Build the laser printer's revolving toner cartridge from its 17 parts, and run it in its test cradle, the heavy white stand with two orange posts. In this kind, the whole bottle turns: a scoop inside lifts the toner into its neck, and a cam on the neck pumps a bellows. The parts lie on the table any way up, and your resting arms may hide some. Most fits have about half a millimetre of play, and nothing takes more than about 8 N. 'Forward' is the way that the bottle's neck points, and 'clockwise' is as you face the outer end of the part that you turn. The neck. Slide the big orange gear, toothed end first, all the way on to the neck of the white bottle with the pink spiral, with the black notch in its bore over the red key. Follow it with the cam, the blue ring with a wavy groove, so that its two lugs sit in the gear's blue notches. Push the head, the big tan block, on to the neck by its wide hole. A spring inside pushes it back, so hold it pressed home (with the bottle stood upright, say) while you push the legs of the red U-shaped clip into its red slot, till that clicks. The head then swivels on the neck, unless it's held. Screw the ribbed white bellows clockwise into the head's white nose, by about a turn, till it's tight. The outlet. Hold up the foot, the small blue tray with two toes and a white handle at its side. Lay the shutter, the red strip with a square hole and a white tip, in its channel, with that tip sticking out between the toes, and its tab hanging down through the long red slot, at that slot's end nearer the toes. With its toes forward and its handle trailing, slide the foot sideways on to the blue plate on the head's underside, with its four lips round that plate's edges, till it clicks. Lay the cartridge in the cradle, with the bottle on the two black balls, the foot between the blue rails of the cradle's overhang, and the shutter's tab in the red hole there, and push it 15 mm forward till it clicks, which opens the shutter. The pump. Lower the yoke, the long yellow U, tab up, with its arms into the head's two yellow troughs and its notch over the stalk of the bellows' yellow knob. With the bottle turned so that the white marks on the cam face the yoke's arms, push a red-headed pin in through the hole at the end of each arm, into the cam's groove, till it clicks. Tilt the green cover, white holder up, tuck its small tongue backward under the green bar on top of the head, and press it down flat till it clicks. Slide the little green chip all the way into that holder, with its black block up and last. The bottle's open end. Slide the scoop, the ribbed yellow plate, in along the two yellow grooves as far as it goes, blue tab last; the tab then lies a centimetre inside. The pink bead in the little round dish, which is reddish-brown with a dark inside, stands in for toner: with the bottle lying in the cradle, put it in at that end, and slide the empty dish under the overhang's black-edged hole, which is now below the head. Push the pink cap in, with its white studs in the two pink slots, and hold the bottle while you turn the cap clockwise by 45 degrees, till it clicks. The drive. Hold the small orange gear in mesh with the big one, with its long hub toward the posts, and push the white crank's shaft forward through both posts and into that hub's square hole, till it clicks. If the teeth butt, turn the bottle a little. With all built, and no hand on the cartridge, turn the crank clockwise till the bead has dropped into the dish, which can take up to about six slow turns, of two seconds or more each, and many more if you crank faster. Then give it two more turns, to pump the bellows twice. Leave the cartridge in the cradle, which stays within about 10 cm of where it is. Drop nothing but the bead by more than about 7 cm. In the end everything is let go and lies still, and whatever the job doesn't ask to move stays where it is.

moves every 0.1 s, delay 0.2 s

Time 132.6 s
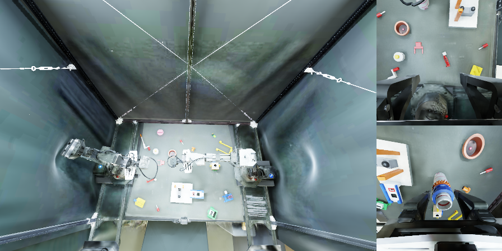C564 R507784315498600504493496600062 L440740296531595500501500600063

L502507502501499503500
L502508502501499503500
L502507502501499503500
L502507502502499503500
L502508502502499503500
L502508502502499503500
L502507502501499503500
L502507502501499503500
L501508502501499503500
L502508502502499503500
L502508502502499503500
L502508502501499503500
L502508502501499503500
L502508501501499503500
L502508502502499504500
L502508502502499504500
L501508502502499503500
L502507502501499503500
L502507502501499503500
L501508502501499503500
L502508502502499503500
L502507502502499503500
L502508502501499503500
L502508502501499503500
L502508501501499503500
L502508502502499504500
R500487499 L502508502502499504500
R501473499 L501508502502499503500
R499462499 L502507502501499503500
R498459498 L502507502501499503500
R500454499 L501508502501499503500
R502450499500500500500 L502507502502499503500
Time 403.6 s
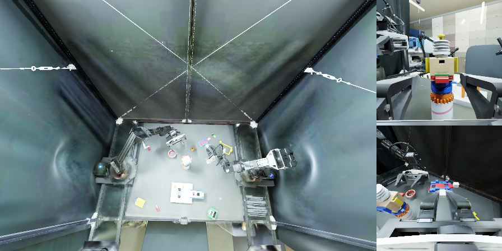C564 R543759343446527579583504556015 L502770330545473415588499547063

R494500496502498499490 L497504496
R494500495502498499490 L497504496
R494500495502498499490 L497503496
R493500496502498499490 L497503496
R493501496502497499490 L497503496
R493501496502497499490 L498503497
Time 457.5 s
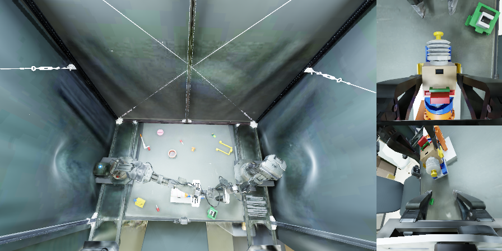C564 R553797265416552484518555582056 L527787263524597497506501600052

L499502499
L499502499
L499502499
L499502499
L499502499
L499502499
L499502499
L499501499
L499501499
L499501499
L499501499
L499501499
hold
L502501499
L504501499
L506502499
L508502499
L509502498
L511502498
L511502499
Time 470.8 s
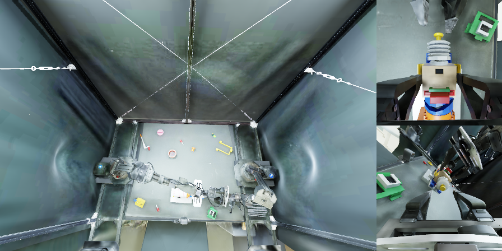C564 R549788262400501506503430572056 L531787263528596497505502600052

R499498498 L502500500
R499498499 L502500500
R499498499 L502500500
R499498499
R499498499
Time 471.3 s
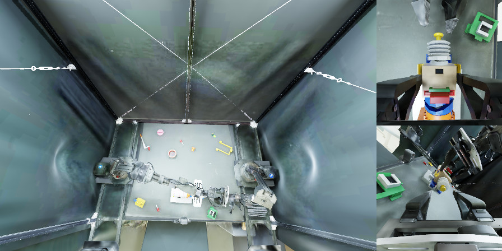C564 R549788261400501505503430571056 L531787263528596497505502600052

R499498499
R499498499
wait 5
R491499501
R484498502498500501500
R485498503
R486498502
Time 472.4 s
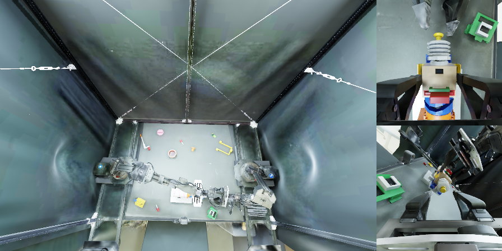C564 R547787261400500505503431572056 L531787263528596497505502600052

R488499499
R488499499
R492499500
R493500499
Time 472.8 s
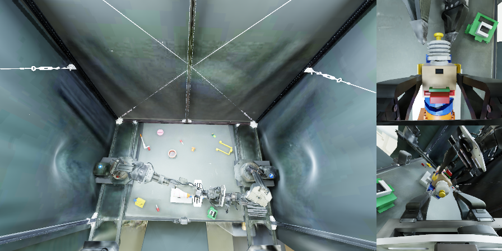C564 R542787262400500506504432573056 L531787263528596497505502600052

R493500499
R492500499
R491500500
R493500500
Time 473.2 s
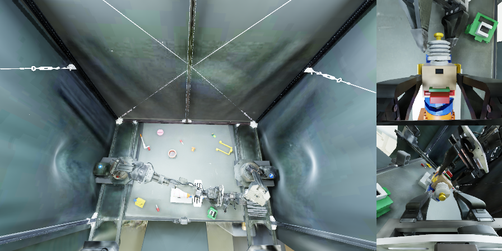C564 R540787262400499505504432573056 L531787263528596497505502600052

R496500499
R499500498
hold
hold
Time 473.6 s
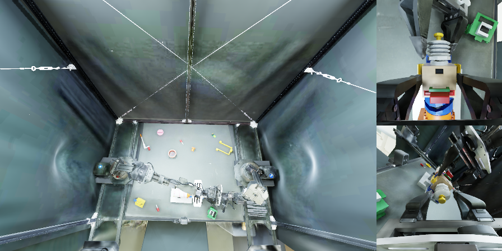C564 R538787263400499506505432573056 L531787263528596497505502600052

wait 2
R500500499500500500473
R500500499500500500473
R500500500500500500483
R500500500500500500490
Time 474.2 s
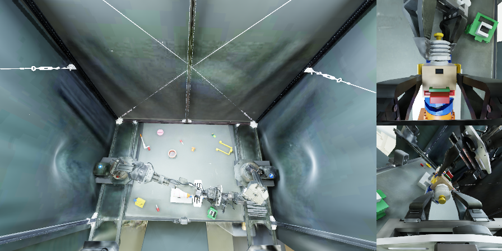C564 R538787263400500506504432573043 L531787263528596497505502600052

R500500500500500500490
R500500500500500500490
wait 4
R500500500489500500490
R500500500477500501490
R500500500470500501490
R500500501469500501490
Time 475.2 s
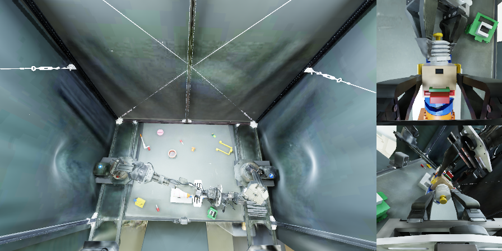C564 R538787263400500506504438578039 L531787263528596497505502600052

R500500501469500501490
R500500501469500501490
R500500500470499501490
R500499501470499502490
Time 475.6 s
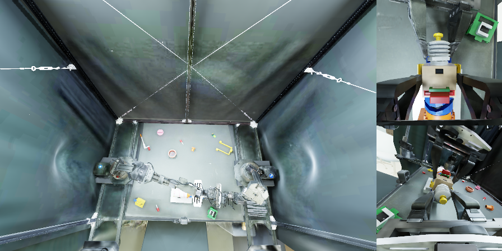C564 R538787264400500506505474596039 L531787263528596497505502600052

R501500501470499502490
R501500501470499501490
R501500502471499501490
R501500502471499501490
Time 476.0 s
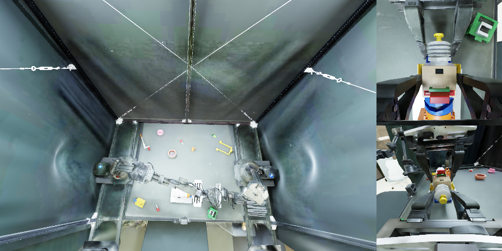C564 R537788265400500505505515599039 L531787263528596497505502600052

R501501502470499501490
R500501502470499501490
R500500500500500500490
R500500500500500500490
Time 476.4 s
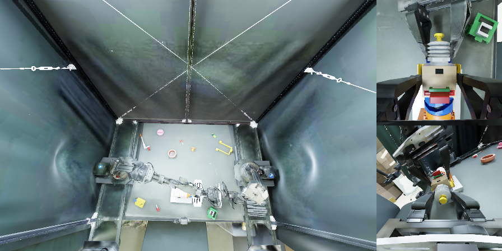C564 R537789266400500505504551586039 L531787263528596497505502600052

hold
R500500501496500500490
hold
hold
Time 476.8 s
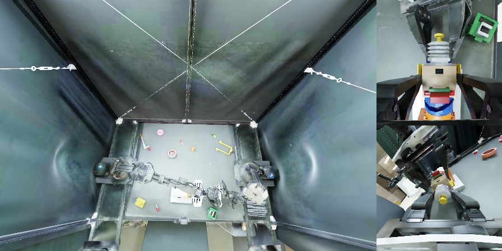C564 R537789266400500505504555583039 L531787263529596497505502600052

hold
R500500501500500500519 L500500500499500499514
R500500501500500500519 L500500500500500499512
R500500500501500500513 L499500500500499500509
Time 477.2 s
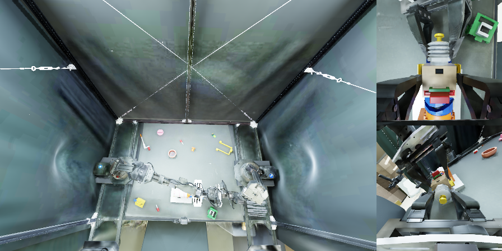C564 R537789266400500505504556583042 L532787263529596497506502600053

L496501501
L496501501
L496501501
L496501501
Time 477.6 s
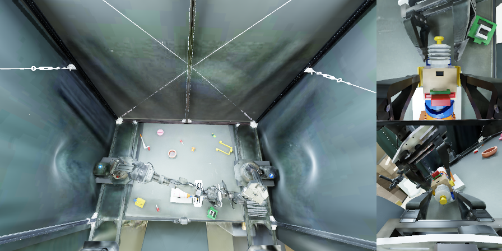C564 R537789266400500505504557582056 L533787263530595497506501600063

L496501501
L496501501
L498499500
L499498500
L500497500
L500497500
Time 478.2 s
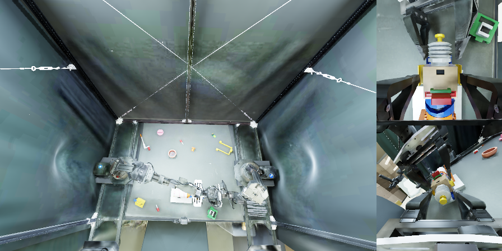C564 R537789265400500505504556583056 L532788263529596497506501600063

L500497499
L500498499
L500498499
L500497499
L500497499
L500498499
L500498499
L500497499
L500497499
L500498499
L500498499
L500497499
L500497499
L500498499
hold
L500497499
L500497499
L500498499
L500498499
R515500500 L500494499
R530499499 L500490499
R537500497 L500489498
R528487505 L502485498
R516475516 L504482498
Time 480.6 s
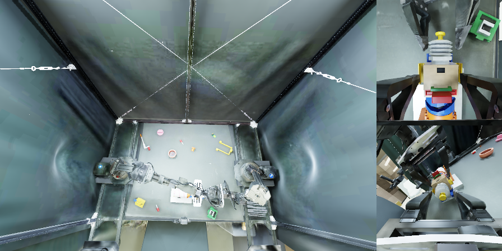C564 R542788265400499506504557582056 L531788264528596498506501600063

R509468522 L504481498
R503467523 L504480498
R498466523 L503480498
R496469523 L503480498
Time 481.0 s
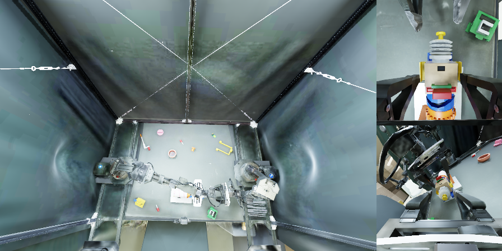C564 R548780268400499504503557582056 L531786264527596498506500600063

R493472525501502497500 L499479499498500498500
R491474527502503494500 L496478499497500499500
R492480524502503494500 L495480499
R491489527503503490500 L491485500498500500500
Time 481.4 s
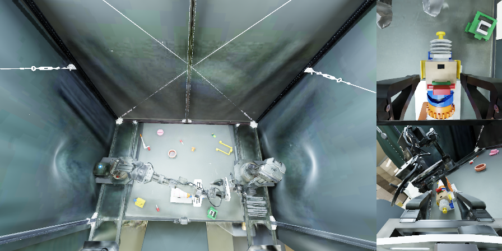C564 R546767276400500506506556583056 L530783264526596498505501600063

R488496532505503486500 L486489501498501502500
R490500526504503489500 L489491501
R488505523504501487496 L488492502498500502500
R484510521505499484500 L485492503498500502500
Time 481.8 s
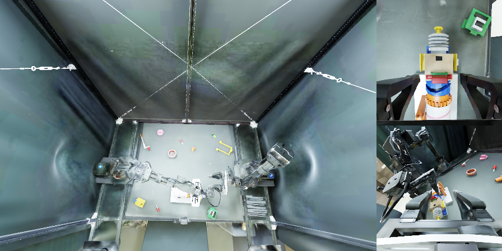C564 R542762287401512512516552584056 L526780263524597495506503600063

R481511529506499482494 L482492504498500503500
R481510530506497482500 L482492505497500503500
R485511531507495482495 L482494504497501503500
R489513534507494481500 L482494505497501503500
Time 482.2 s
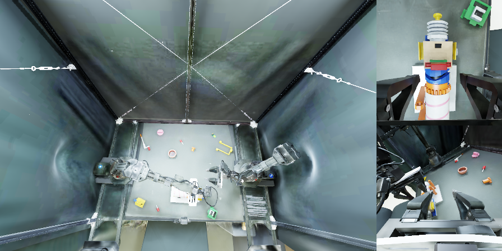C564 R538766296405530513525542587052 L521780263520598494506505600063

R493509522505496487500 L488494504
R497509523504496488500 L490494503499500501500
R500512525504495486500 L488495503498500502500
R501512529504498487500 L489495503
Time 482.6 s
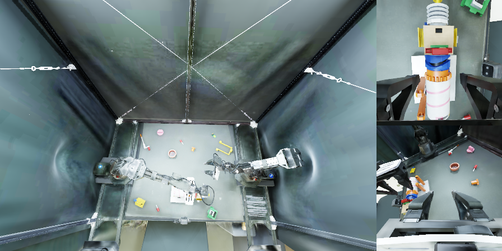C564 R535770307412547511527529592048 L515779264516598491506508600063

R505512530503499487500 L489496503498500502500
R509515528503498485500 L488496504
R511514530503499486500 L488496503498500502500
R515515530502500485500 L488496503
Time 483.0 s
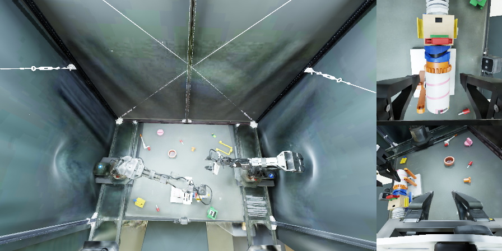C564 R537775316420560511528520594048 L511779265513599490506509599063

R519515529501500484500 L488497504498500503500
R520515529500500484500 L488496504
R523514528499501485500 L488497504498500503500
R525513526499502485500 L488497504498500502500
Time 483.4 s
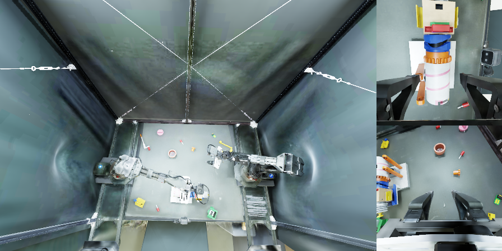C564 R543781327433573512530512595048 L506779265510599488506511599063

R527513526499502485500 L488497504498500503500
R529512525498502485500 L487497503498500502500
R532511523497503485500 L487497503498500503500
R533510522497503485500 L488497503
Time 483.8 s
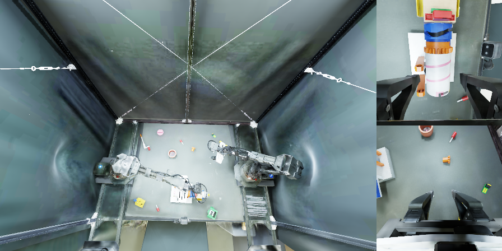C564 R553787336448584513533506594048 L502779266507599487505513599063

R535509519497503485500 L488499502498500502500
R536508517496504485500 L488501503498500502500
R537507516496504486500 L489502502498501502500
R538505513495504486500 L493503502
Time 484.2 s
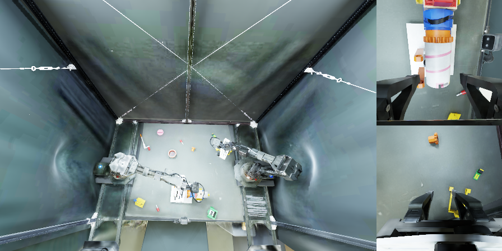C564 R566791343464593512537503593048 L497779266504599485505515599063

R539504511495504486500 L496505501
R537503508495504487500 L499506500
R526501506496503491500 L500503500
R521500504496503493500 L500503500
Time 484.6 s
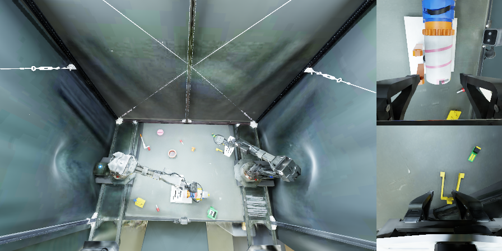C564 R581794346481598508542501591048 L495780266502599484505516599063

R519499502496503493500 L500504500
R519499502496503494500 L500504500
R516498502497502495500 L499504500
R513498502497502496500 L500504499
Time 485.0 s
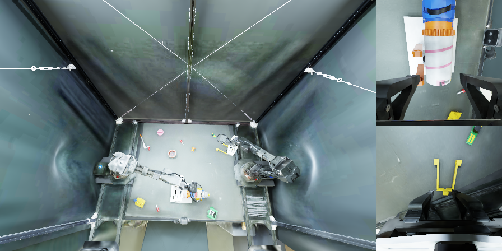C564 R590795347491600504545501589048 L495781266503599484505516599063

R509498502498502497500 L499504499
R508499501498501497500 L499504499
R507499501498501497500 L499504500
R507499501498501497500 L499504499
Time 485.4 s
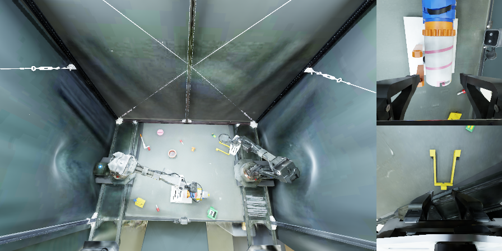C564 R595795347496600501546501589048 L495782266503599484505516599063

R508499502498502497500 L499504499
R505499502 L500504499
R502499502 L500504499
R499498502 L499503499
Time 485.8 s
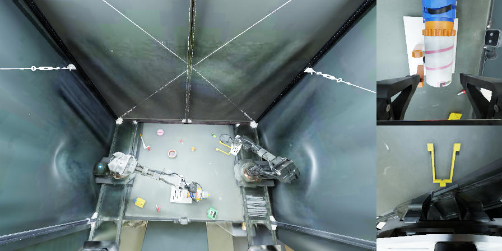C564 R598795346499600500547501588048 L495782266503599484505516599063

R499499502 L499503499
R499499503 L499504499
R499499503 L499503499
R499499503 L500502499
R499499502 L499503499
R498499502 L499503499
R499499501 L499503499
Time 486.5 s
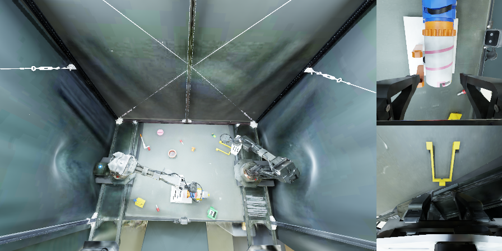C564 R598795347500600499548501588048 L495782266503599484505516599063

R499499502 L499503499
L499503499
L499503499
L499503499
L500503500
L500503500
L500503500
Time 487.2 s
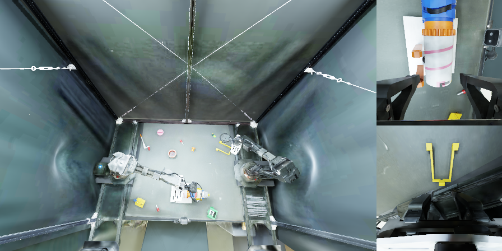C564 R598795347500600499548501588048 L495782266503599484505516599063

L500503500
L500503500
L500503500
hold
hold
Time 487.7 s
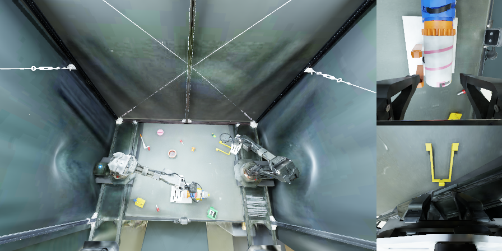C564 R598794347500600499548501588048 L495783266503599484505516599063

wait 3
R500503499 L500501500
R500506499 L500503500
R500509499 L500505499
R501511497 L500506499
R502511496 L499506499
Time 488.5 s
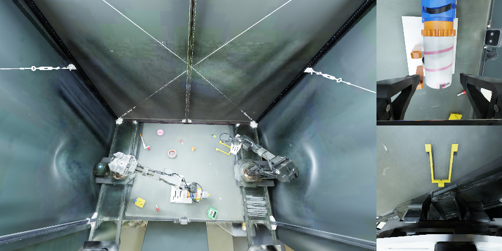C564 R597795348499600500548500588048 L495783266503599484505516599063

R502512495 L499506499
R503509495 L499504499
R503509495 L499504499
R503511494 L498505498
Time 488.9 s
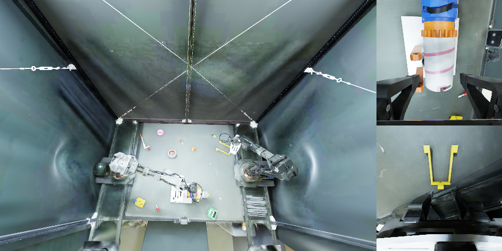C564 R597798348499600500548500588048 L495785266503599484505516599063

R503512494 L499506498
R503512495 L498506498
R503512494 L499506498
R503511494 L498505498
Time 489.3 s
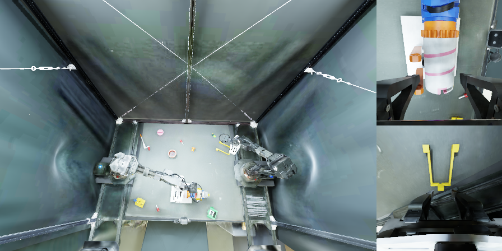C564 R597800348499600500548500588048 L495787266503599484505516599063

R503510494 L498505498
R503511494 L498506497
R503511494 L498506497
R503512494 L498507497
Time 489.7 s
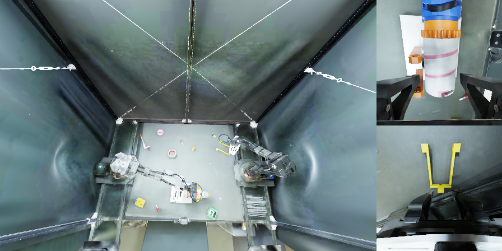C564 R597803348499600500548500588048 L495788266503599484505516599063

R503509494 L498505497
R503509494 L498505497
R503510494 L498505497
R503512494 L498506496
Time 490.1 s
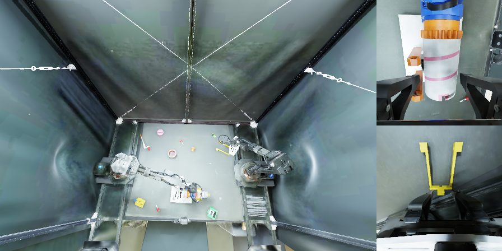C564 R597805348499600500548500588048 L496790266503599484504516599063

R503512494 L498507496
R503509494 L498505496
R503506494 L498503498
R503504494 L498501498
